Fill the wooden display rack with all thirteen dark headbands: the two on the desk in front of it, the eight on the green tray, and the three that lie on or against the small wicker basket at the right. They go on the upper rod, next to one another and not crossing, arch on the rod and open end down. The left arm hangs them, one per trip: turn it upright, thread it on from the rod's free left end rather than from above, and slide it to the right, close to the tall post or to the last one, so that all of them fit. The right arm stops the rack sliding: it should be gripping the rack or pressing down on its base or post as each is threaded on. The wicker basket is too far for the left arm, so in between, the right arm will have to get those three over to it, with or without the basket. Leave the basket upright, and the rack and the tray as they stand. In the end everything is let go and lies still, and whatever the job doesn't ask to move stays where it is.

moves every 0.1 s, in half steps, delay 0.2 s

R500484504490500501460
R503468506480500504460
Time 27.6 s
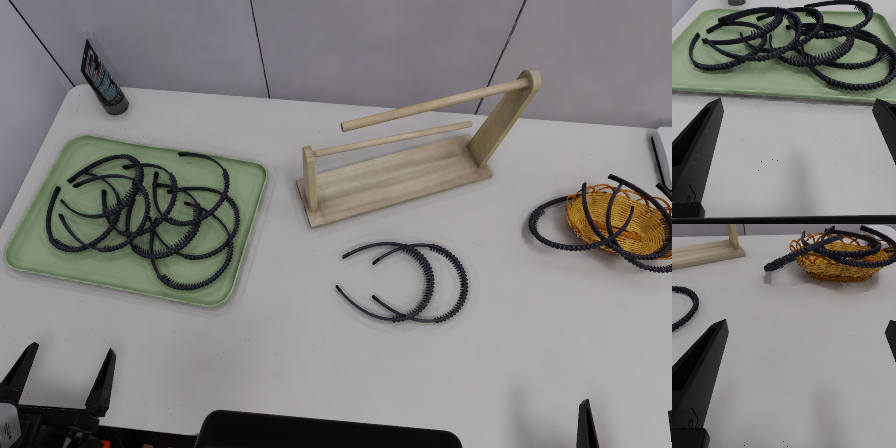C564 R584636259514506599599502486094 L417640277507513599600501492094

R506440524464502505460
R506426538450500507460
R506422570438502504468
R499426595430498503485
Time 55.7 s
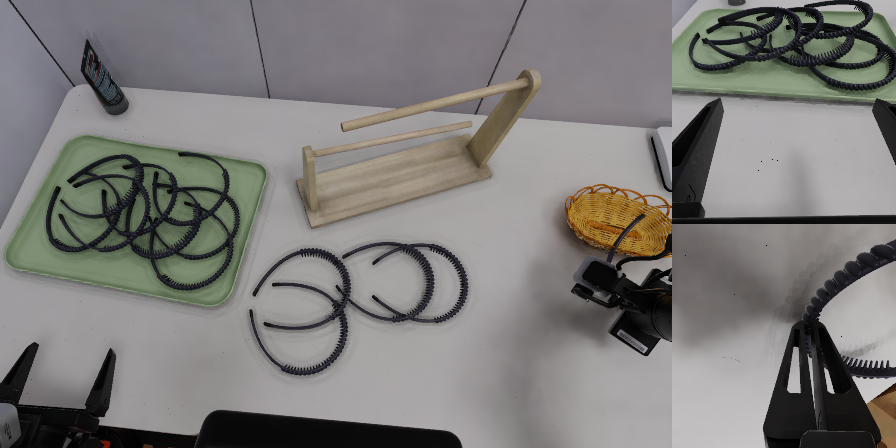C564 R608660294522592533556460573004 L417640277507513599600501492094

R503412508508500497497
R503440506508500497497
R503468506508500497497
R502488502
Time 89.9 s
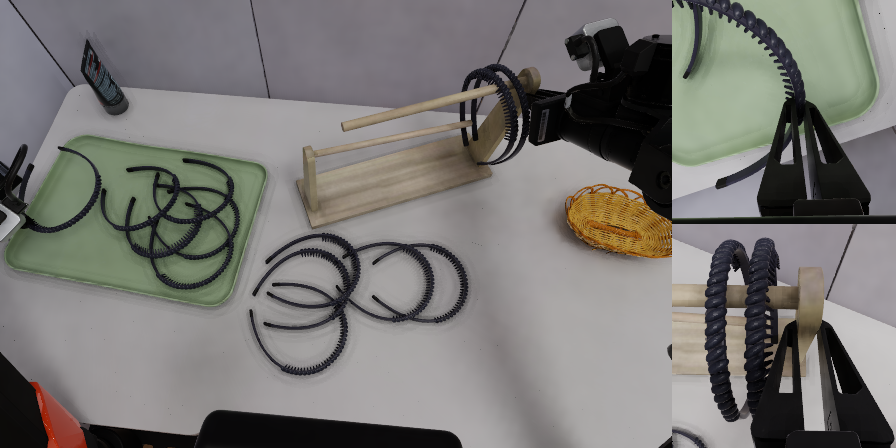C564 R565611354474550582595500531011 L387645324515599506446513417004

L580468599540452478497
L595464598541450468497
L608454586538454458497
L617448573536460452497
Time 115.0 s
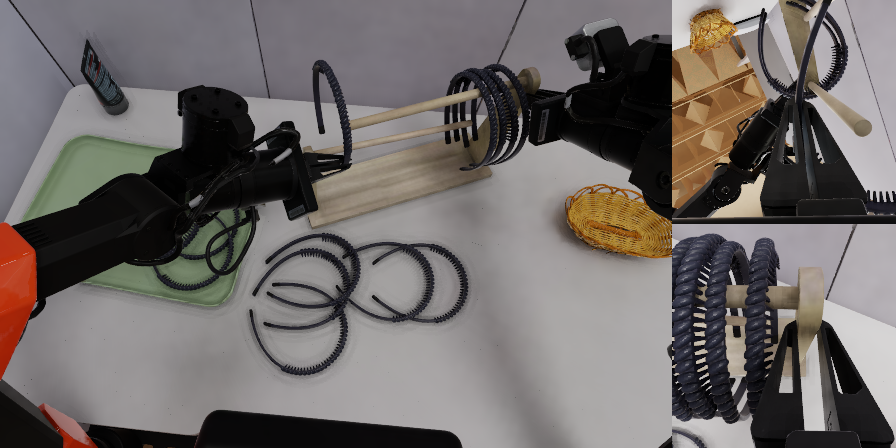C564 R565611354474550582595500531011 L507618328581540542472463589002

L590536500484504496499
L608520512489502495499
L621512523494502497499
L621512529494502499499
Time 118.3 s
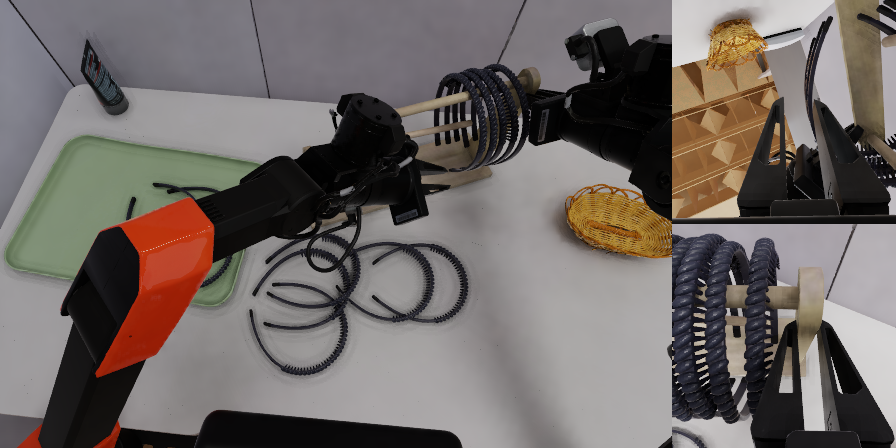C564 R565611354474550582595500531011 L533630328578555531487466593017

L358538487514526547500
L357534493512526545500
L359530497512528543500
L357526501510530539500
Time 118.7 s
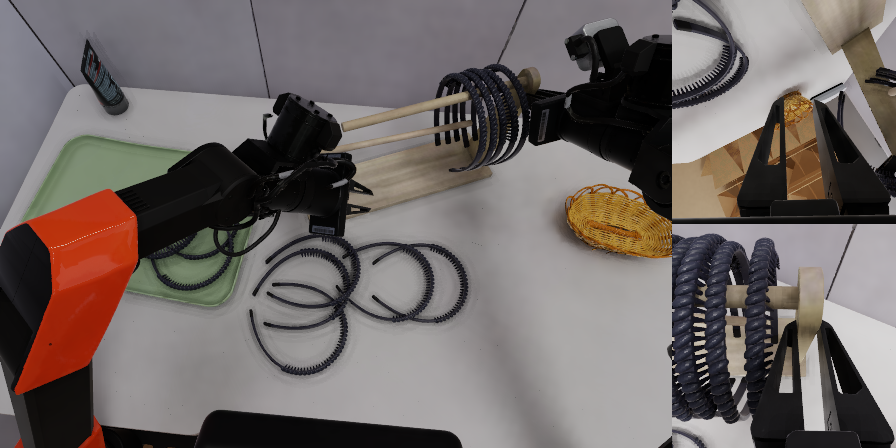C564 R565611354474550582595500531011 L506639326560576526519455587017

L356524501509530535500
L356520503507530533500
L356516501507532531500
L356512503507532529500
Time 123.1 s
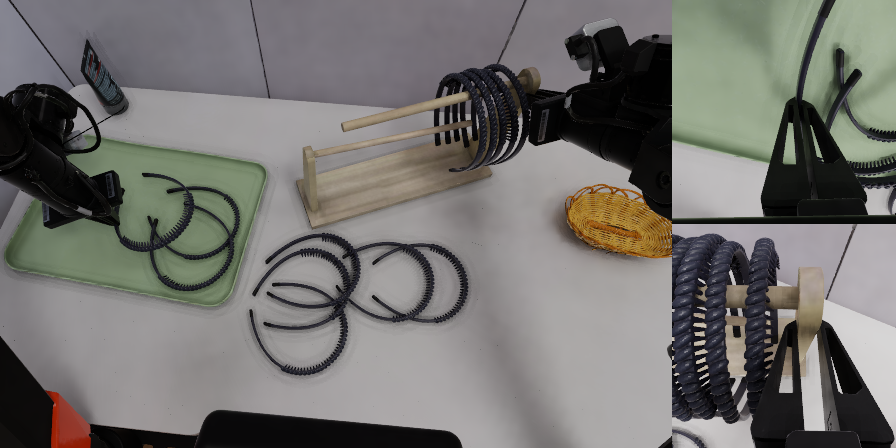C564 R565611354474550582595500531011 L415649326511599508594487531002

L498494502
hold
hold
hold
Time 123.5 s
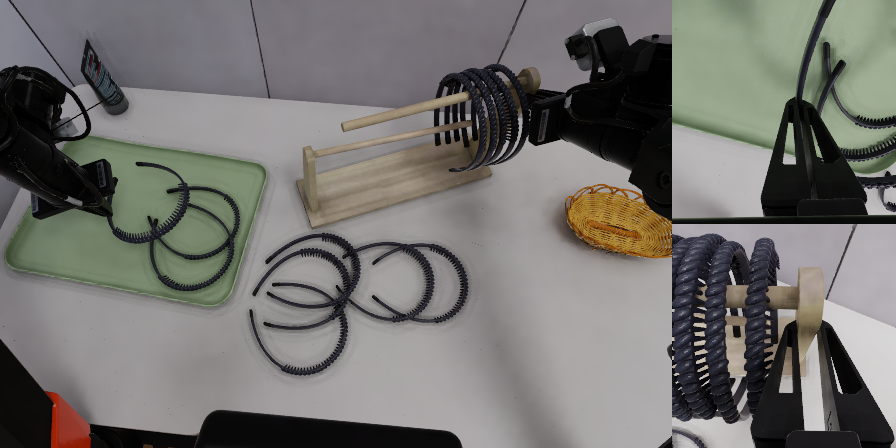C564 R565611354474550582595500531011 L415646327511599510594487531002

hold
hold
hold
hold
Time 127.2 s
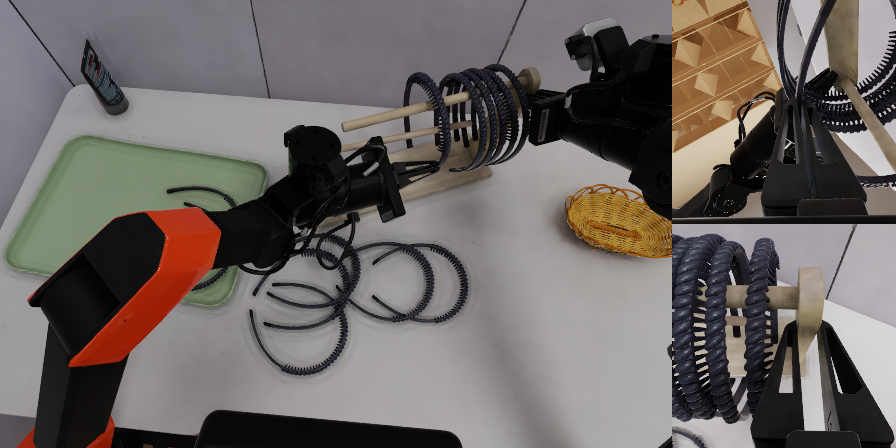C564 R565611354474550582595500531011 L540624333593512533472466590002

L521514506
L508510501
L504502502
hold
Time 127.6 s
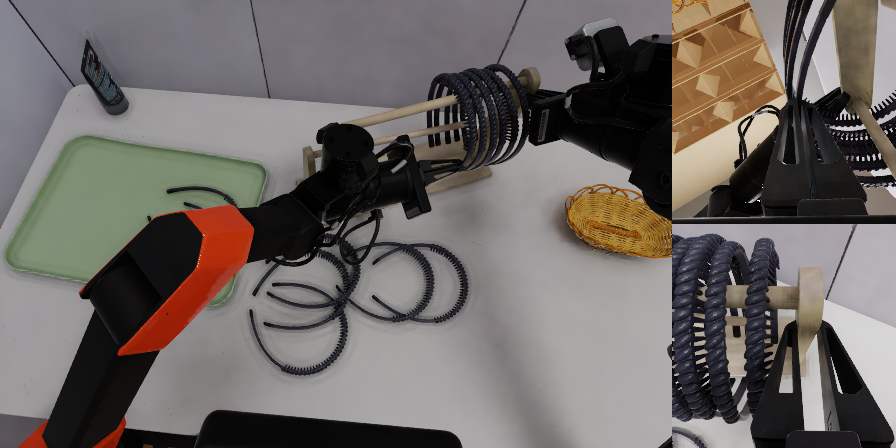C564 R565611354474550582595500531011 L545626335593513533473466590002

hold
hold
hold
L502500498500502500516
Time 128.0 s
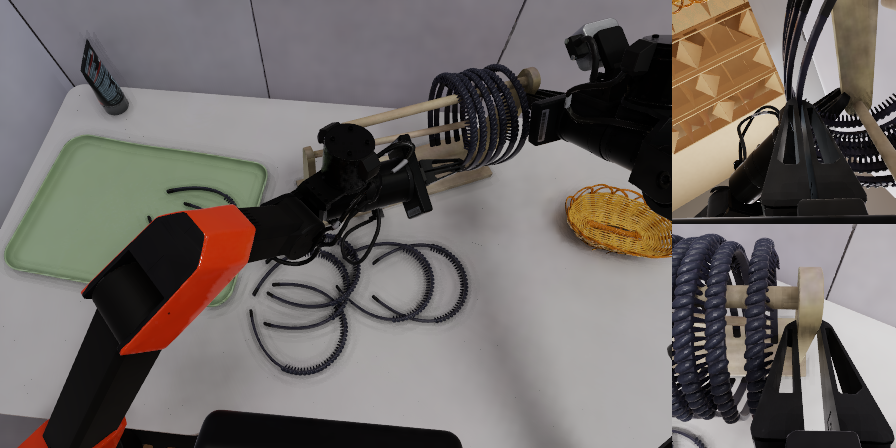C564 R565611354474550582595500531011 L545626335593513533473466590002

L500500498500502500516
L500500500500500500512
hold
hold
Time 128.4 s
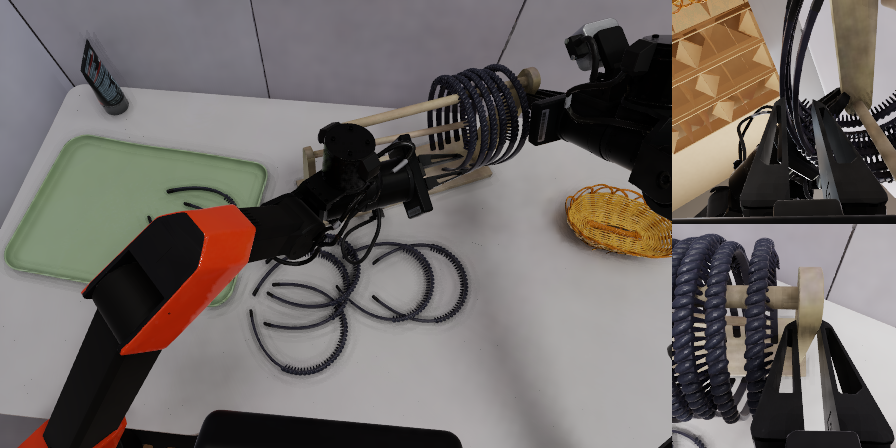C564 R565611354474550582595500531011 L545626335593513533473466590017

hold
hold
L479498492
L459494486
L430502464504504518500
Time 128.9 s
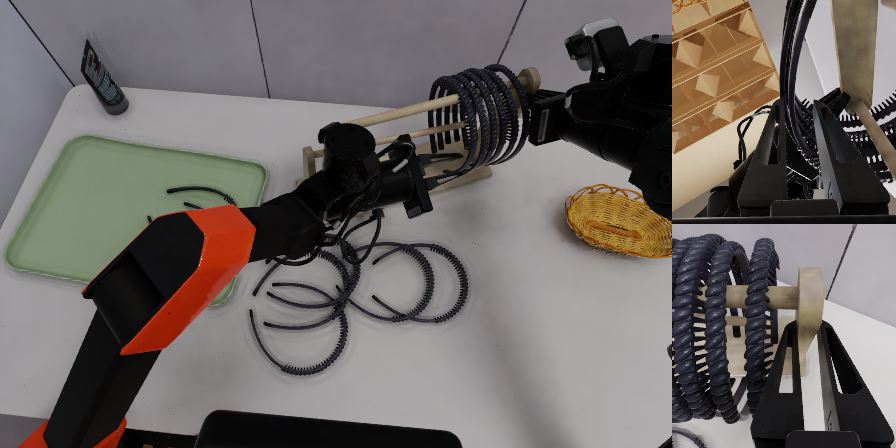C564 R565611354474550582595500531011 L544627335593513533473466590017

L411502452509504533500
L388510444515506549500
L376514443519510556500
L365518456522510560500
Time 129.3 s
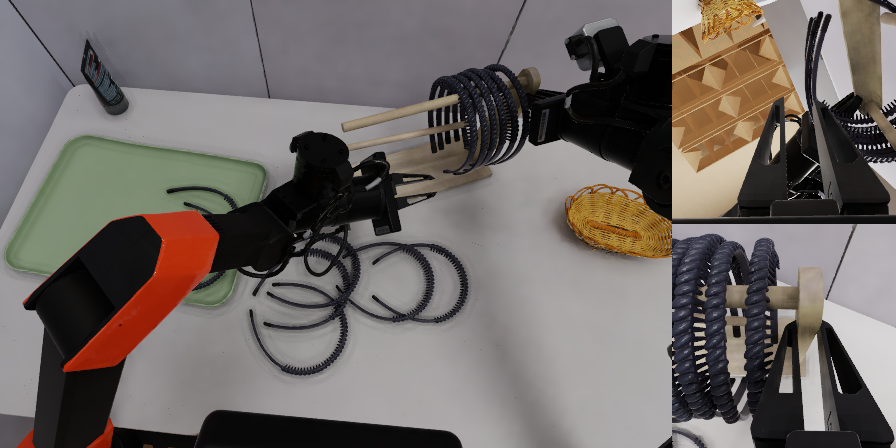C564 R565611354474550582595500531011 L530632326590532530487456589017

L364518466523512558500
L361520475523516556500
L360524481521516556500
L360522487519518556500
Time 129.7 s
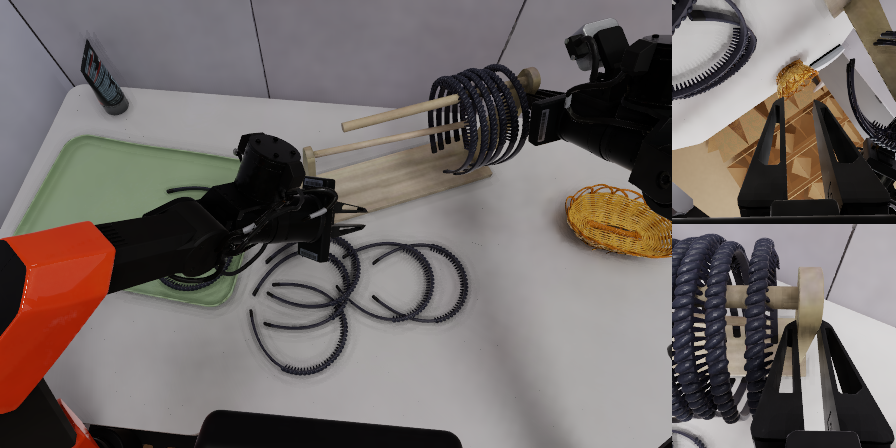C564 R565611354474550582595500531011 L504639319572563529519442579017

L360518489519522556500
L359514493515524555500
L359512495513526555500
L359508497509528555500
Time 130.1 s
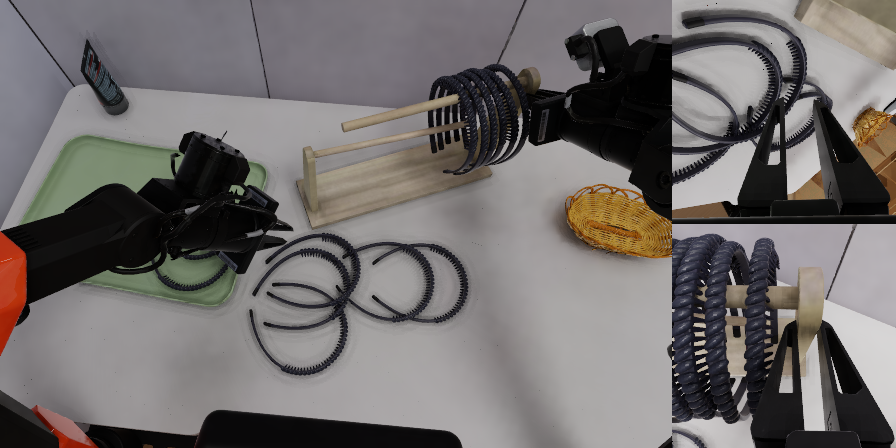C564 R565611354474550582595500531011 L476645316546584528555447565017

L361506495507530554500
L365504495501532550500
L369506490497530551500
L389506492494526541500
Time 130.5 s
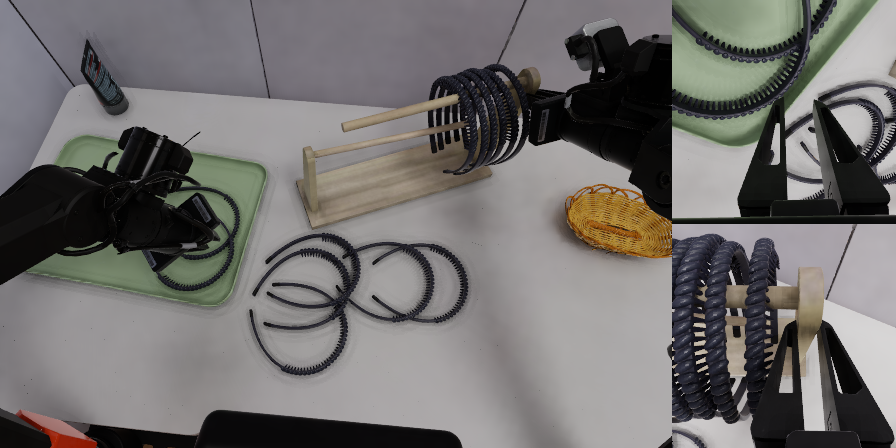C564 R565611354474550582595500531011 L448648315518595525585472544017

L411506490493522533500
L441508495496512520500
L464514497495506513500
L482510498497504506500
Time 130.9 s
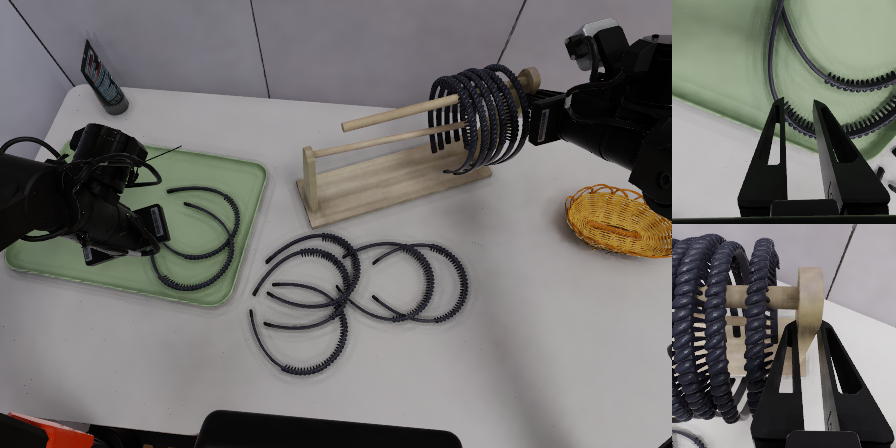C564 R565611354474550582595500531011 L430649314499598521595495530017

L492506499
L498502498
L496502498
hold
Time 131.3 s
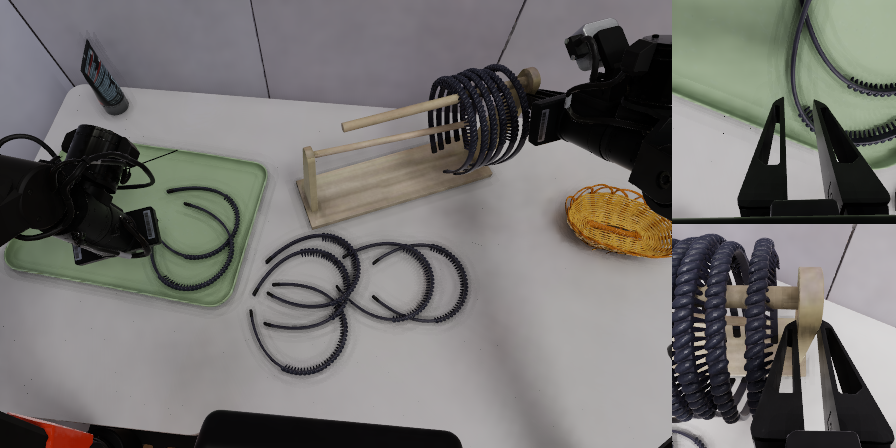C564 R565611354474550582595500531011 L428650313496598520596498528017

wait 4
L498524504504500500500
L497550508506500499500
L497556506
L496550504
L499534506
L500524504
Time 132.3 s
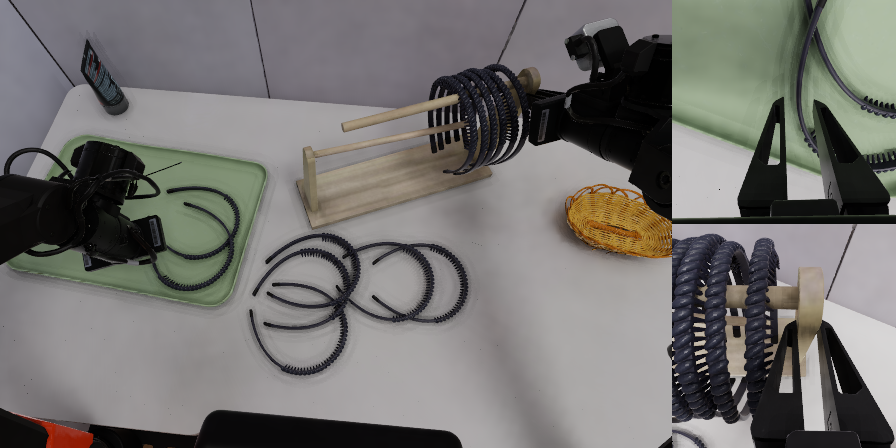C564 R565611354474550582595500531011 L427659315496597523596497528017

L500512504
L502506500
L502502500500500500483
L502500502500500500483
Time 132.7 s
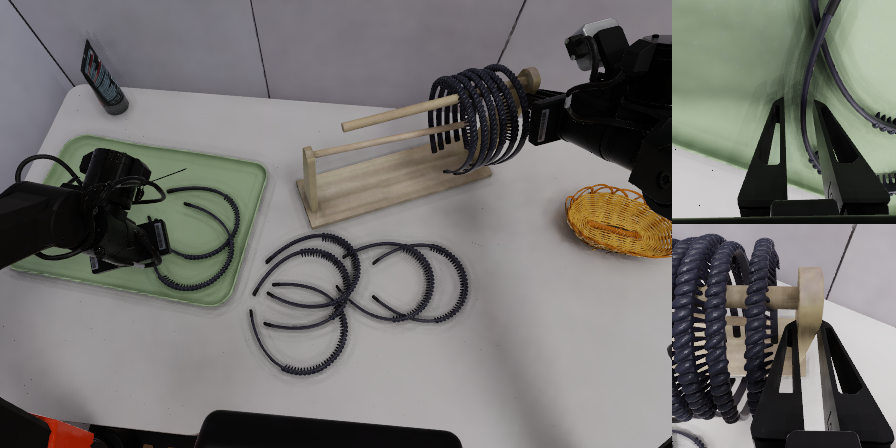C564 R565611354474550582595500531011 L427662316496597522596498528017

L502500502502500500495
hold
hold
hold
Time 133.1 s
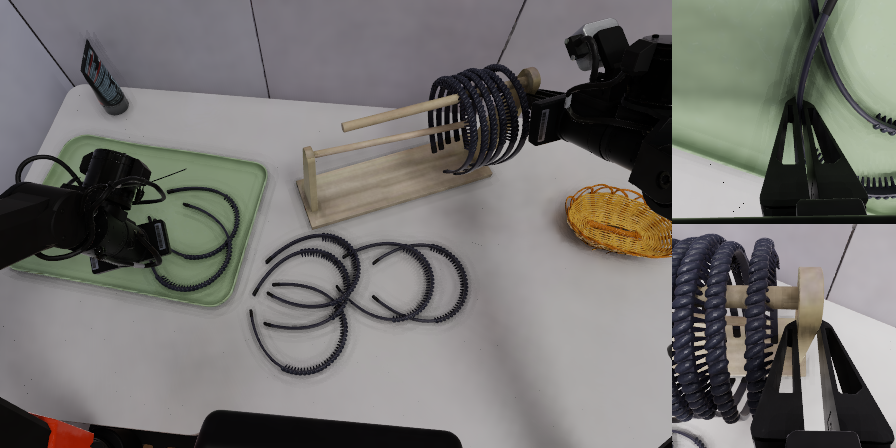C564 R565611354474550582595500531011 L427662316496597523596497528002

L500488500
L500476500
L500454500
L501434506
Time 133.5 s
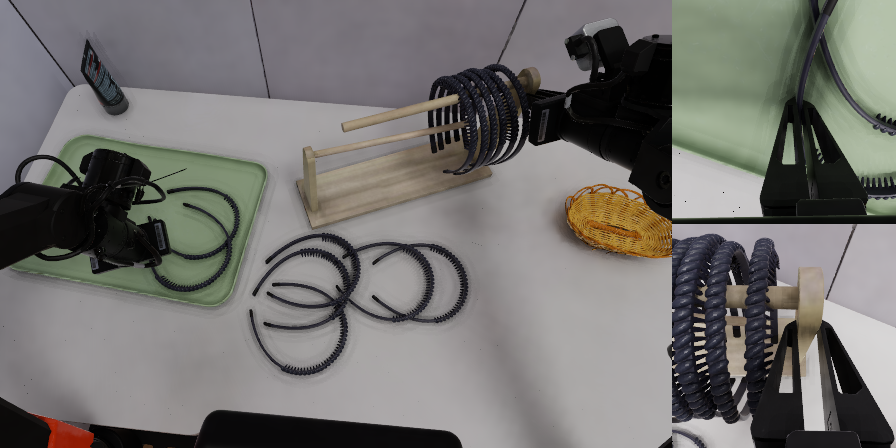C564 R565611354474550582595500531011 L427661315496598521596498528002

L501422508
L503420508
L503448506
L503476506
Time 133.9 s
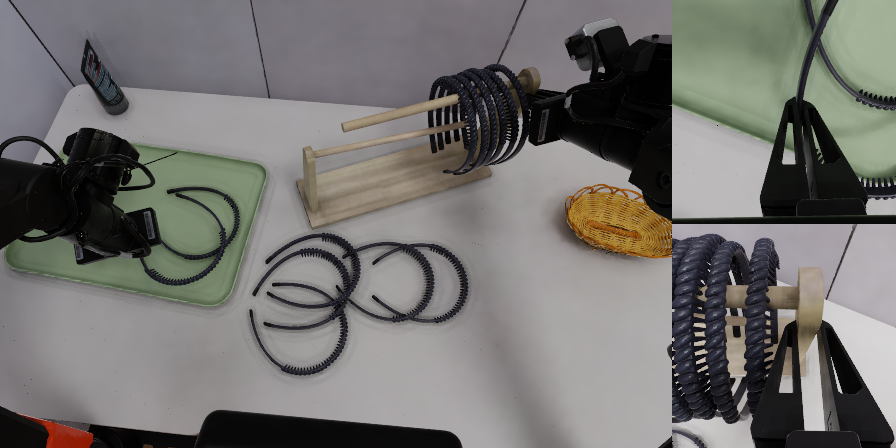C564 R565611354474550582595500531011 L427649315496598521596498528002

L500494502
hold
hold
hold
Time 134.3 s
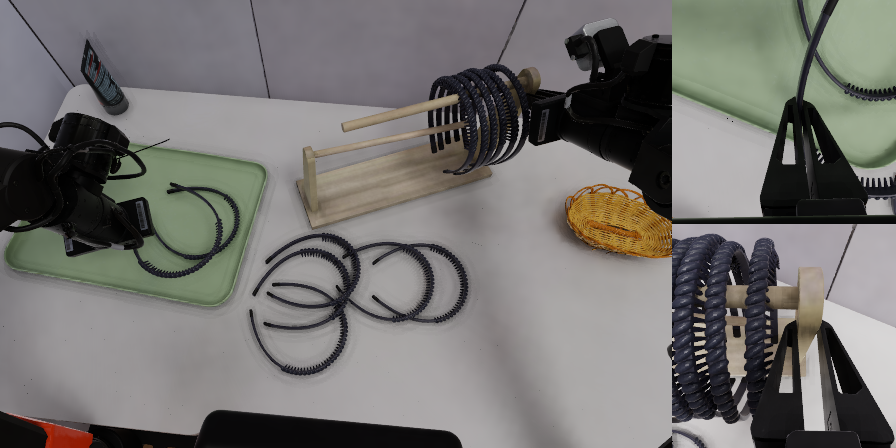C564 R565611354474550582595500531011 L427646316496597522596498528002

L511486509503494492499
L522472516508486483499
L545470530515474468499
L560474539518464458499
L575470545521460446499
L581468547518460438499
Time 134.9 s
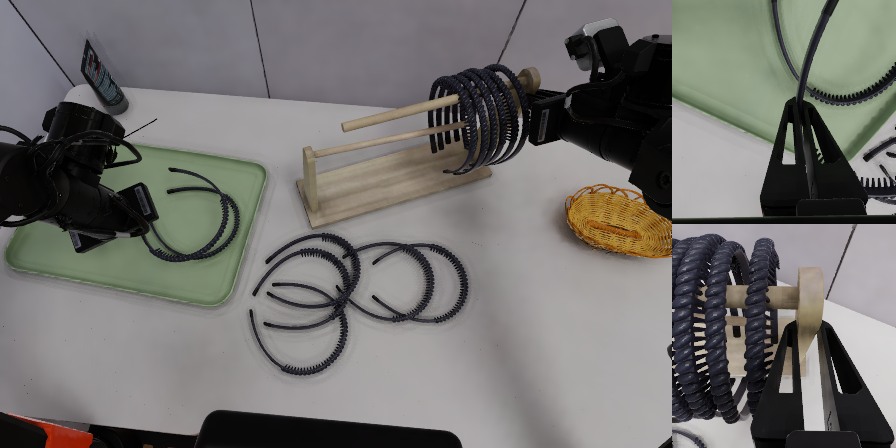C564 R565611354474550582595500531011 L434641320509595530586477546002

L582464539512462435499
L583462532508466431499
L582454522503472429499
L582448514497476428499
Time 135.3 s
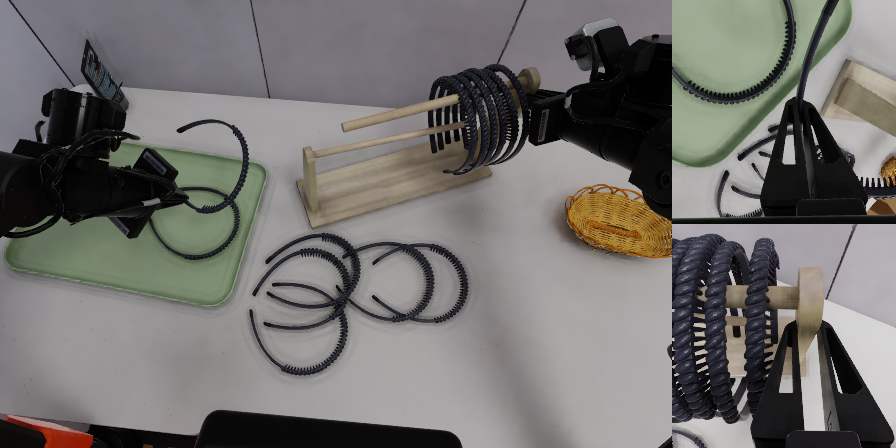C564 R565611354474550582595500531011 L451634330539580546548440564002

L579442503491482427499
L578438495489490427499
L573436481481496429499
L572434471477502430499
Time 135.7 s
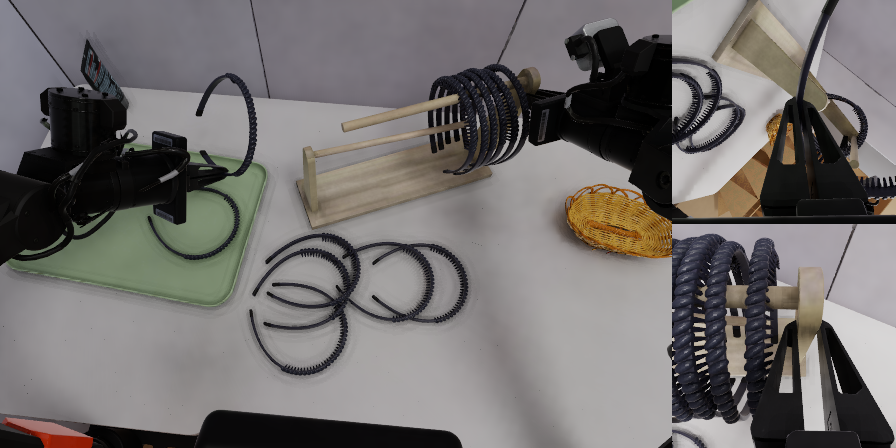C564 R565611354474550582595500531011 L467622332568554550501431573002

L568434457474510432499
L567436448470518437499
L572474471480516462499
L576510499495510484499
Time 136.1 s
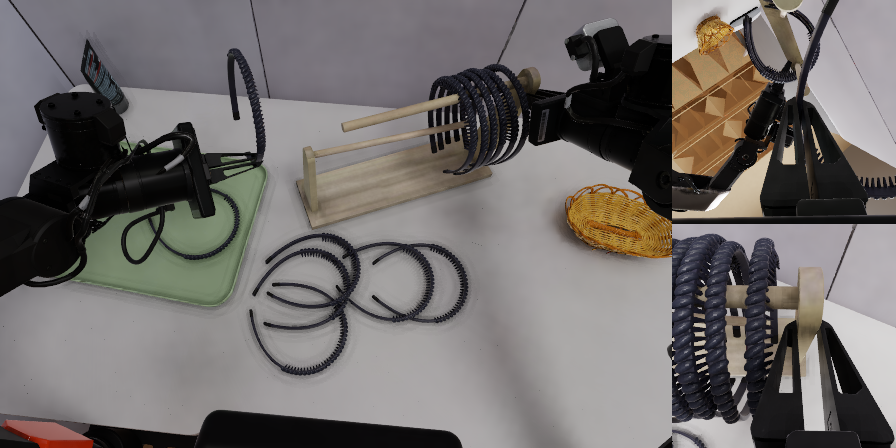C564 R565611354474550582595500531011 L481608325589524538475456586002

L580530517495504494499
L578536521
L568540520
L560544517
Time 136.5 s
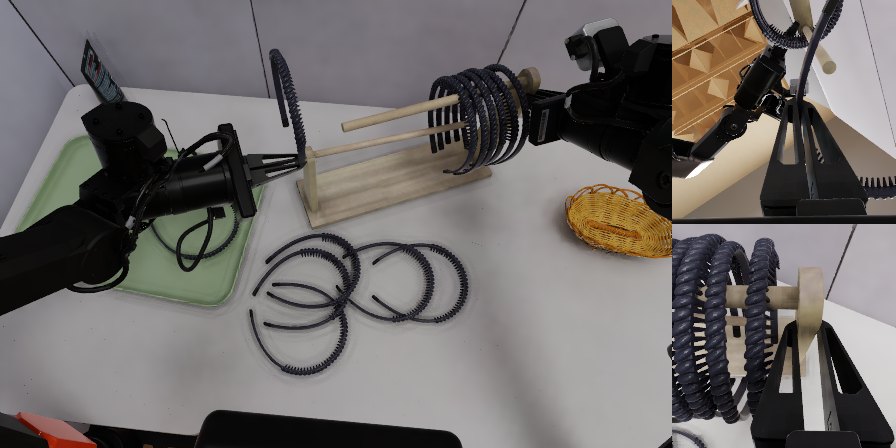C564 R565611354474550582595500531011 L495610326592518534475460588002

L553558513498502500499
L553564507498504498499
L560560502494502497499
L568558498488502497499
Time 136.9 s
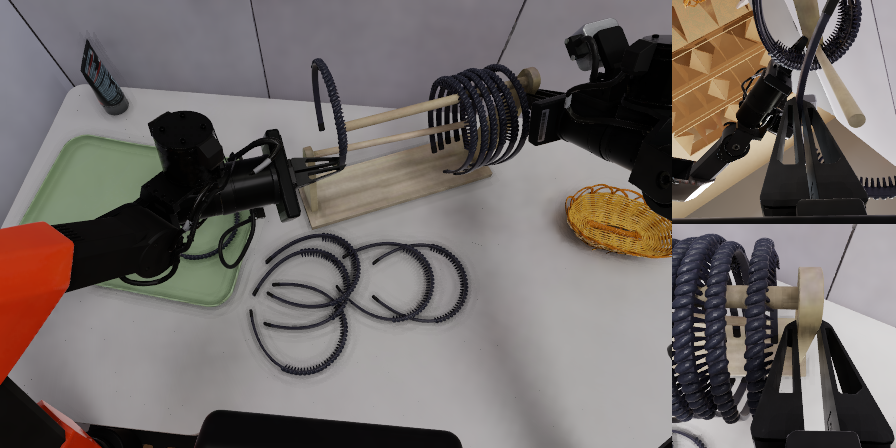C564 R565611354474550582595500531011 L506617328593515534475459588002

L588542500486504497499
L605526508487504495499
L616514517491504495499
L619514523494504497499
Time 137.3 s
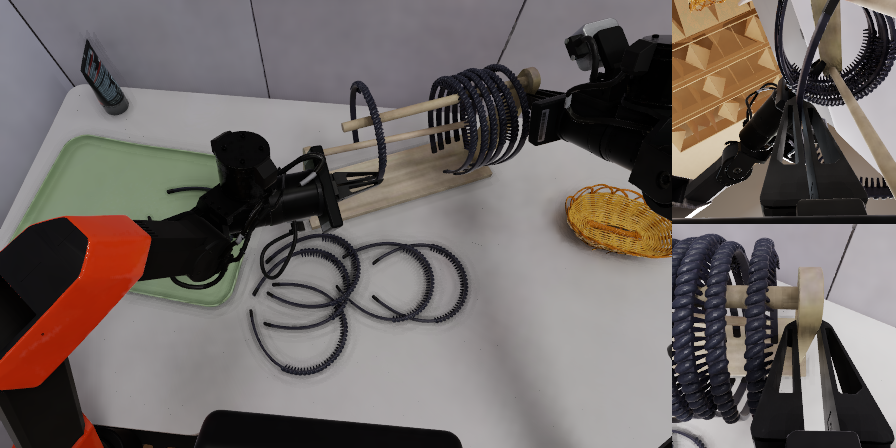C564 R565611354474550582595500531011 L521623329594515532474467591002

L595516523
L570518520498502500499
L539520512
L521516508
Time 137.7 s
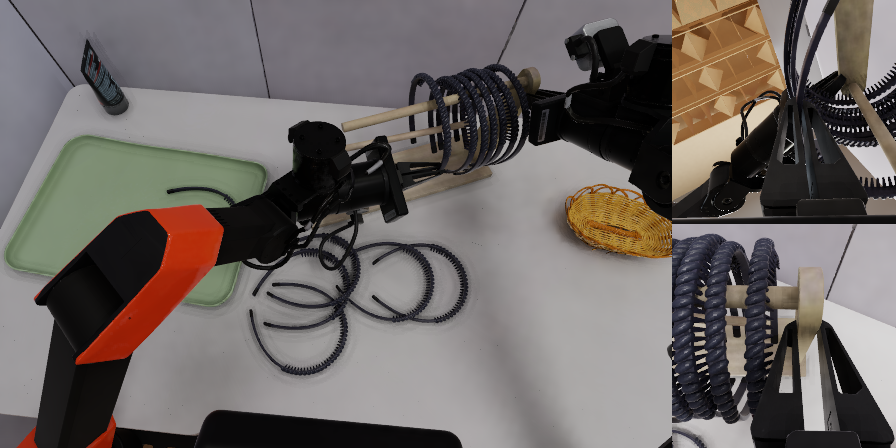C564 R565611354474551582595500531011 L540624333594514530476471592002

L510512501
L504504500
hold
hold
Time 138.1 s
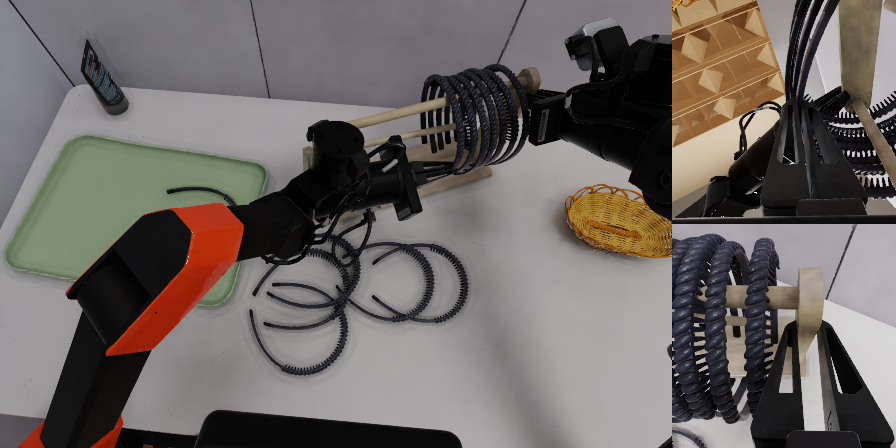C564 R565611354474551582595500531011 L542626334594515530476471592002

hold
L502500500500500498516
L502500500500500498516
L502502498500500500512
hold
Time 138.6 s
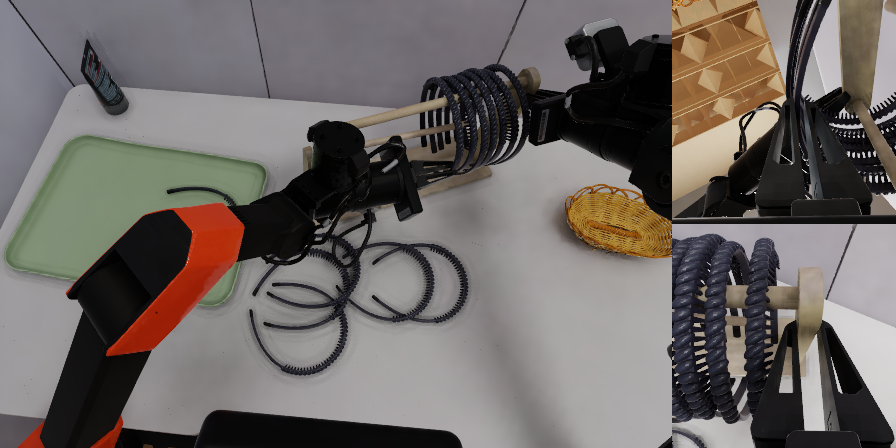C564 R565611354474551582595500531011 L542627334594514530475471593016

hold
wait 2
L479496494
L459492488
L456500460516512517500
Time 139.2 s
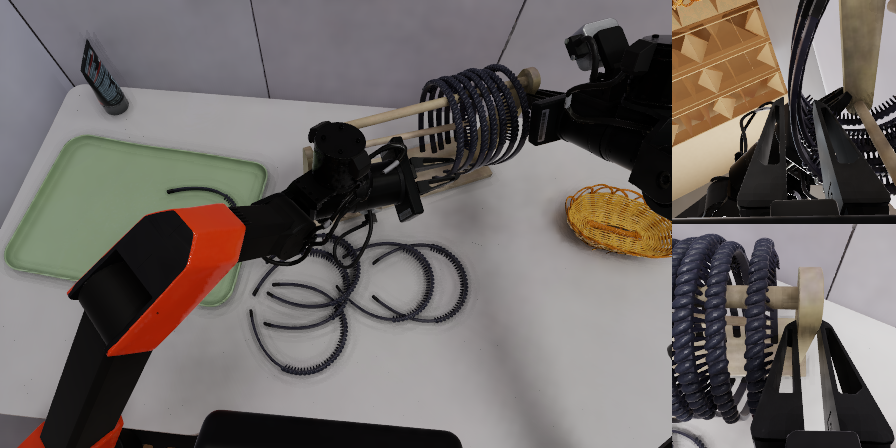C564 R565611354474551582595500531011 L542627333594514529476471593017

L462498439535522529500
L471506428548532538500
L475514426554538543500
L472520432556540543500
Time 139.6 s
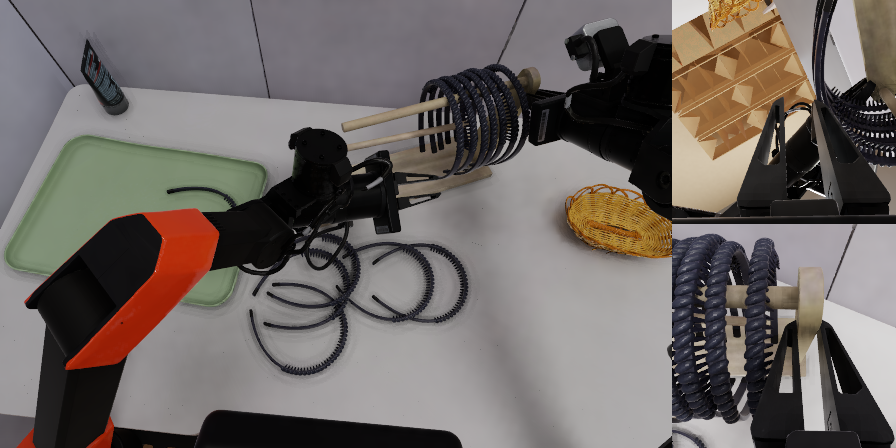C564 R565611354474551582595500531011 L535629324594526522495447585017

L468520439556540541500
L459520452558542539500
L454522458558544539500
L447520471556546537500
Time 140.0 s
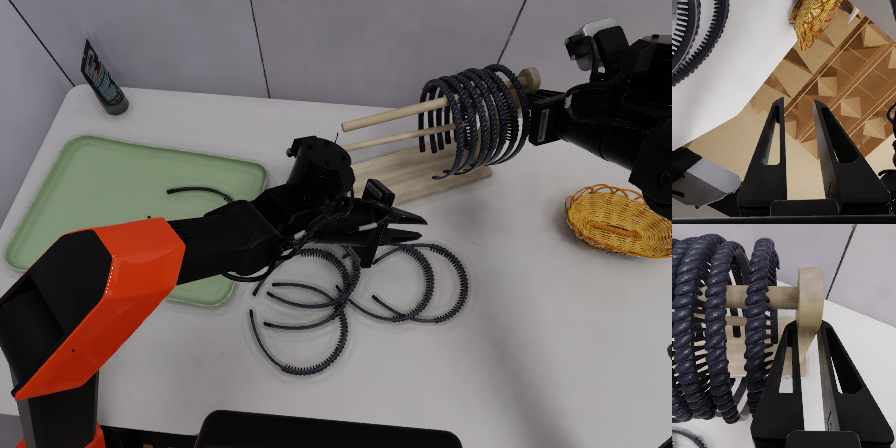C564 R565611354474551582595500531011 L528636312587548510537422551017

L443520475554548537500
L436518484553550535500
L429518491552552535500
L421516497552554535500
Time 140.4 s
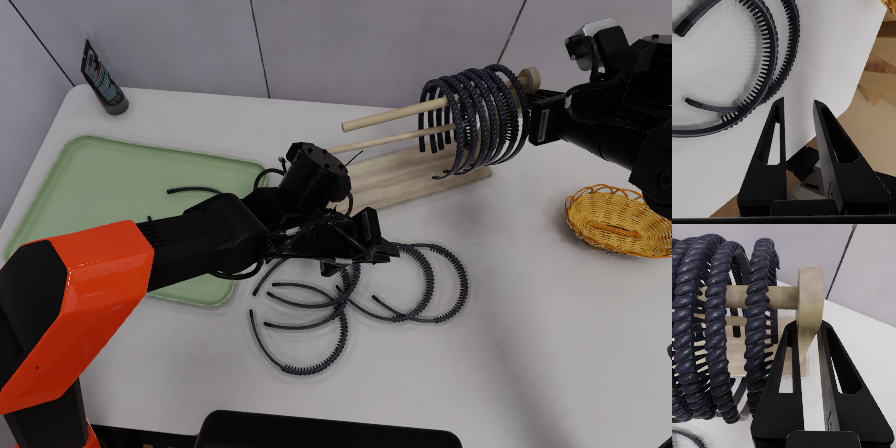C564 R565611354474551582595500531011 L518642305574567504567426498017

L420514501548556536500
L414512506543558534500
L411510510541560534500
L401510513537562535500
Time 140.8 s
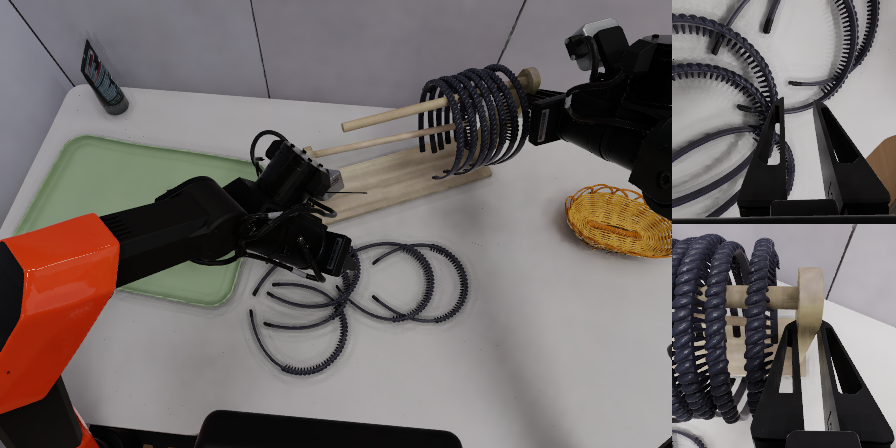C564 R565611354474551582595500531011 L502646305556582503569455444017

L399506515533564535500
L389504520527566536500
L388502523523568536500
L378500525519568534500
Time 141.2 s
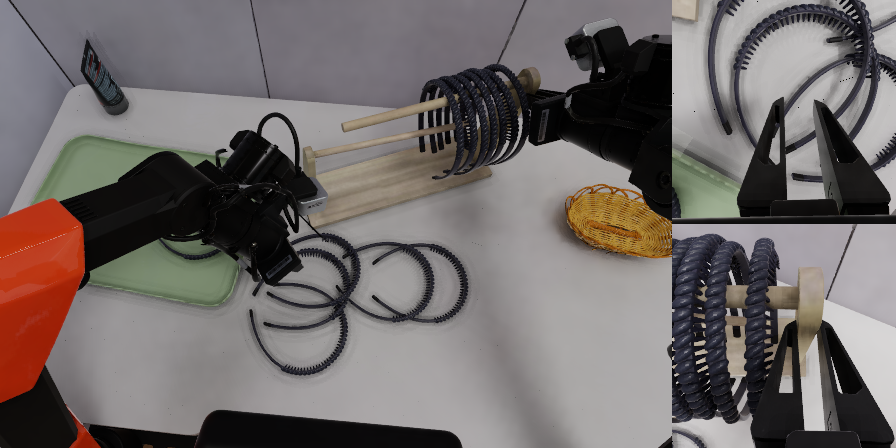C564 R565611354474551582595500531011 L481649308536593503537489408017

L372500524515570535500
L369498522509564531500
L371496520505560528500
L391496518500546520500
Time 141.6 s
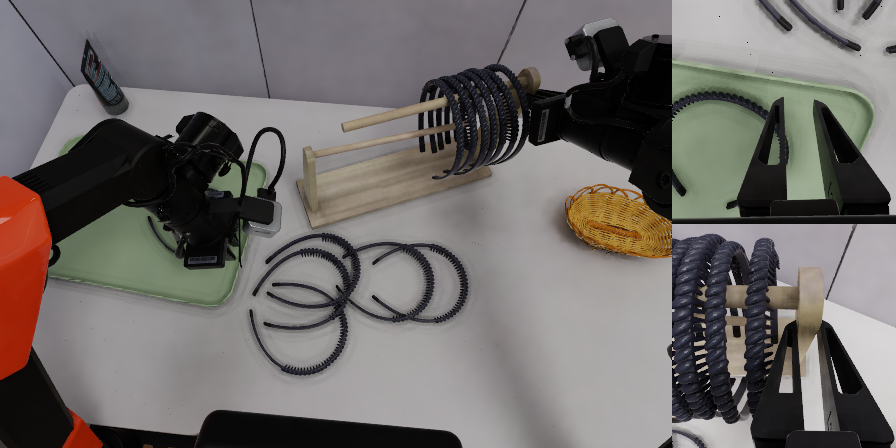C564 R565611354474551582595500531011 L456650313514599502486504401017

L411500514497534514500
L443506511499520508500
L464510505499508506500
L484508501
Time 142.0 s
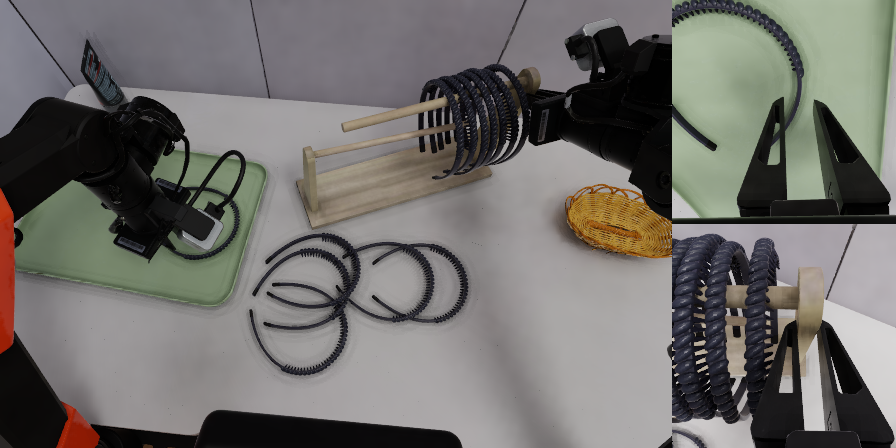C564 R565611354474551582595500531011 L438649317503600501459502409017

L494504499
hold
hold
hold
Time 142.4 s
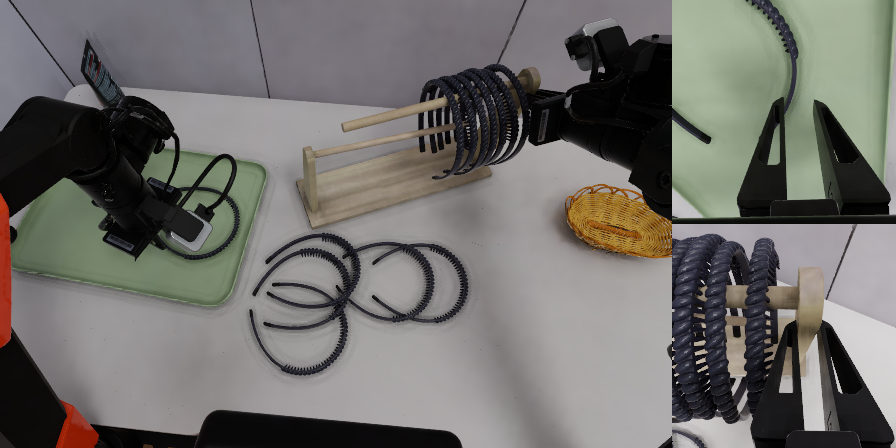C564 R565611354474551582595500531011 L436650317502600500457501410017

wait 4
L500526500
L500552502498502502500
L500558498
L500552498
L500536498
L502524498
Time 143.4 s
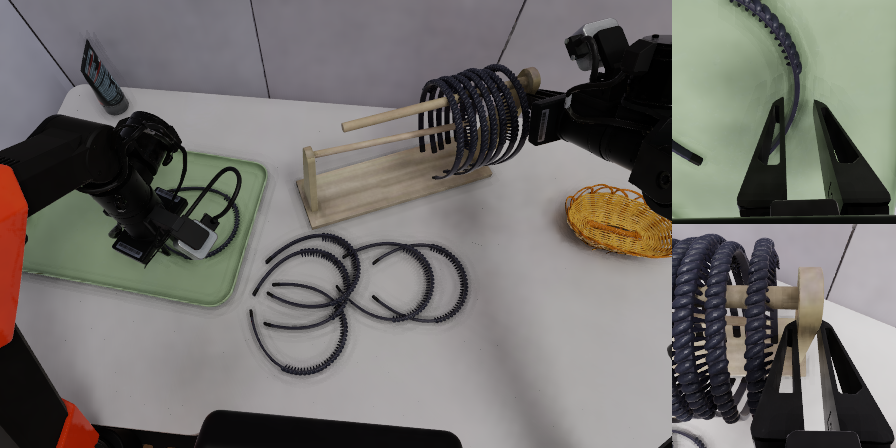C564 R565611354474551582595500531011 L436659317501600500457500410017

L502512500
L502504500
L502500502502500500483
L502500500502500500483
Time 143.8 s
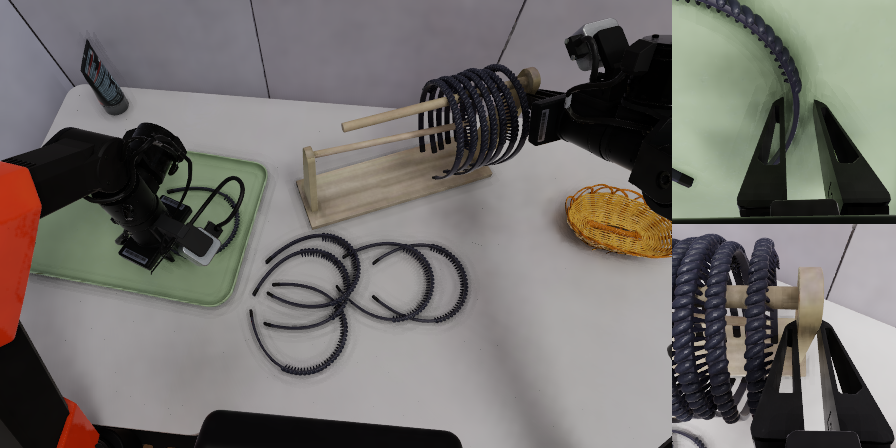C564 R565611354474551582595500531011 L436662317500600499457500410017

L502500500502500500494
hold
hold
hold
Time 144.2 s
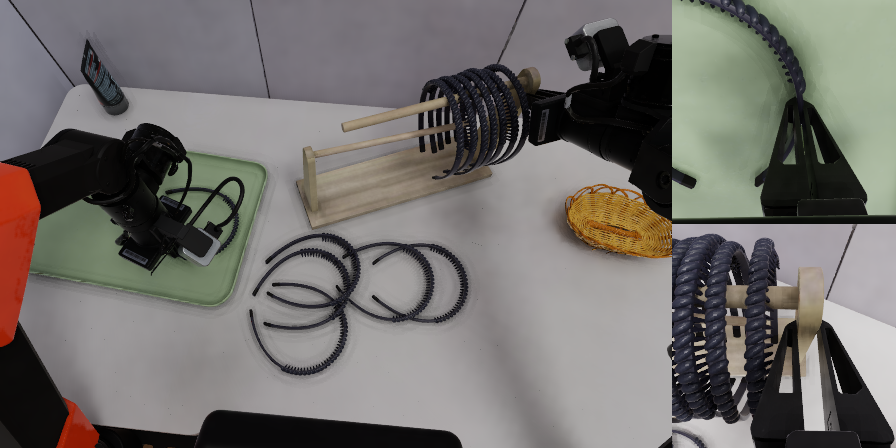C564 R565611354474551582595500531011 L436663317500600500457500410002

L500488500
L500476500
L502454502
L502436504
L503424506
L503422506
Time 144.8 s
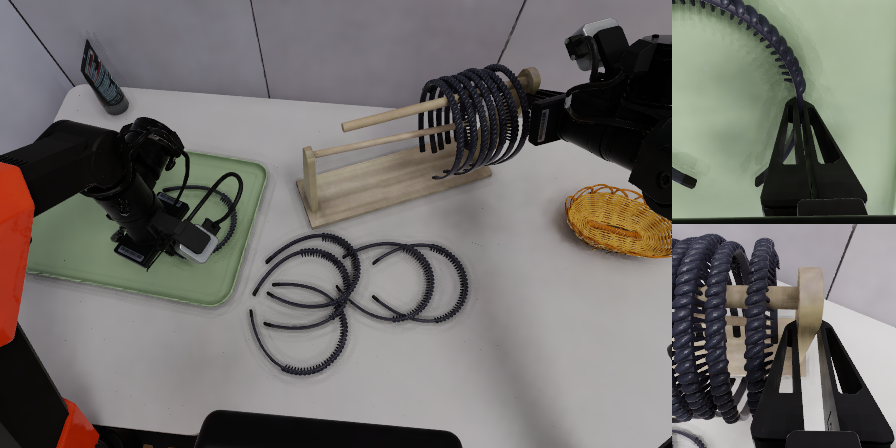C564 R565611354474551582595500531011 L436656316500600499457499410002

L503452506
L500480504
L500496500
hold
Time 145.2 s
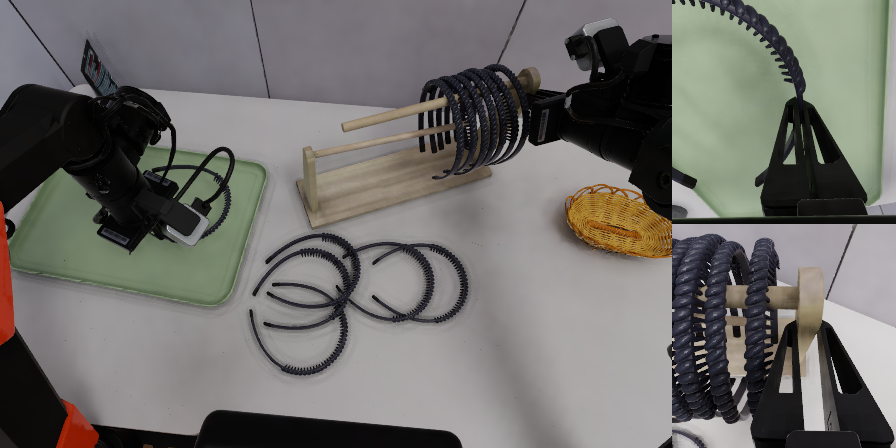C564 R565611354474551582595500531011 L436646317501600501457501410002

hold
L509488507503492494499
L520480518509486489499
L540478538520478476499
L555482553527470465499
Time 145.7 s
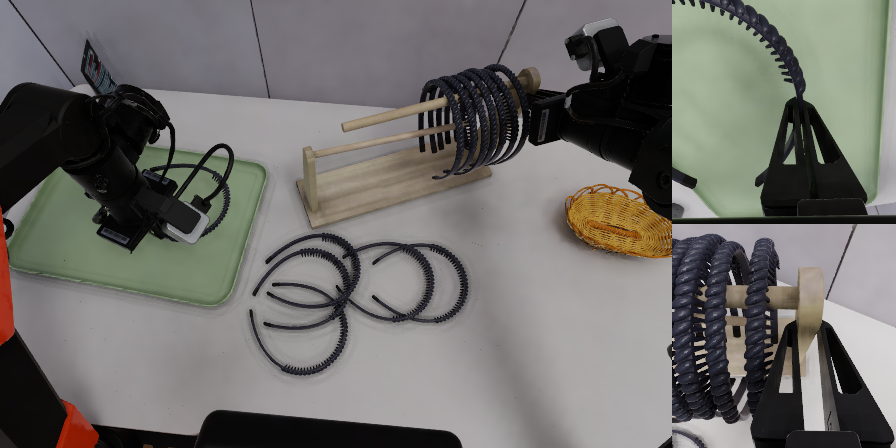C564 R565611354474551582595500531011 L437645318503600502462503408002

L568478562530466457499
L572476560530466451499
L573468553527470445499
L571460546525474443499
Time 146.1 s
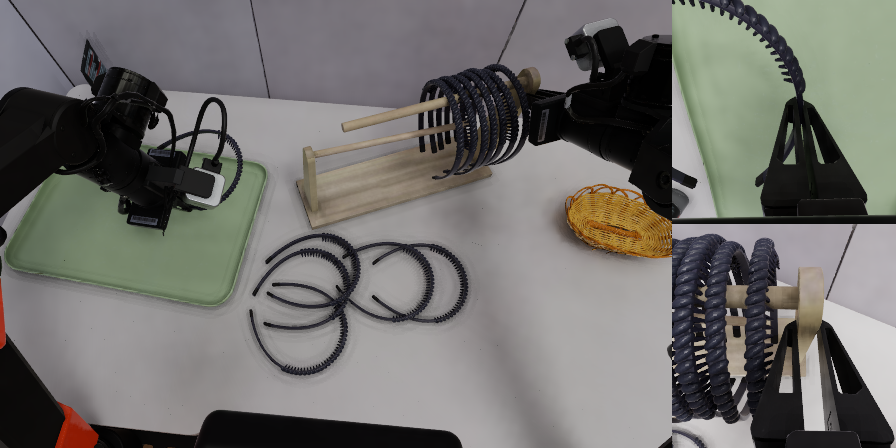C564 R565611354474551582595500531011 L450642331527593525490528405002

L568448536521478442499
L567442528518482438499
L564432514516490436499
L560428500514494436499
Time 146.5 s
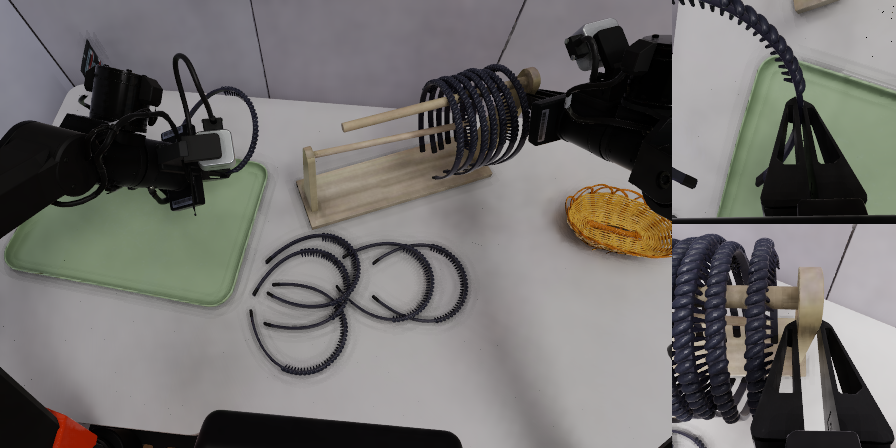C564 R565611354474551582595500531011 L464633340556570544523538410002

L554420481510502439499
L551416465508510439499
L541412444506516439499
L536414428507522441499
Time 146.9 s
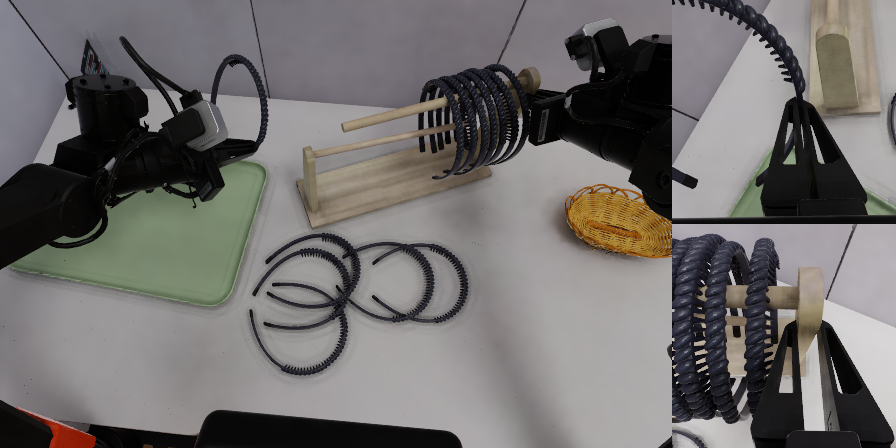C564 R565611354474551582595500531011 L476617338580536548539528413002

L530426415505528449499
L530440409504530459499
L546480450504518478499
L564512492503508492499
